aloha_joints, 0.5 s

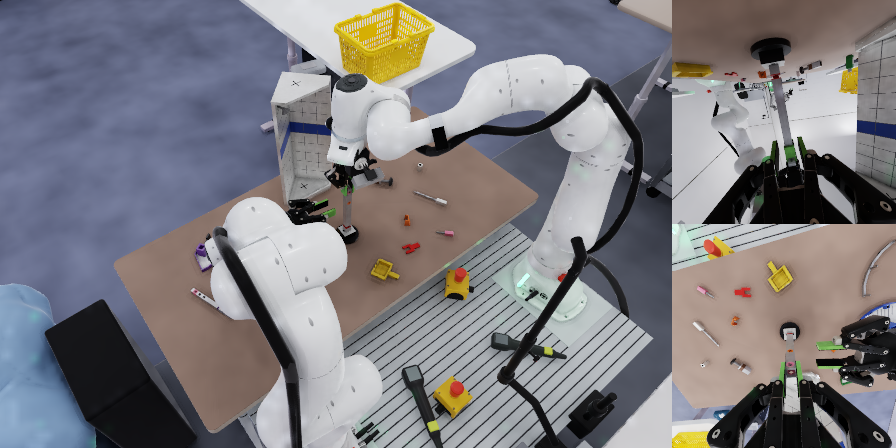R joints 29 8 18 -102 -5 110 -123, 429 13 207, 0 0 -100, 11 99 0, 19. L joints -8 9 -2 -137 -91 95 -32, 435 77 163, -9 -99 -6, 100 -9 1, 36. Camera -274 578 1171, 50 -38 -78, -60 -80 0
[-0.140, 0.151, -0.026, -2.385, -1.587, 1.663, -0.558, 0.41, 0.501, 0.142, 0.307, -1.778, -0.082, 1.914, -2.154, 0.22]

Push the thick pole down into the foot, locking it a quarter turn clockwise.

[-0.140, 0.151, -0.026, -2.385, -1.587, 1.663, -0.558, 0.41, 0.520, 0.149, 0.291, -1.778, -0.085, 1.909, -1.683, 0.00]
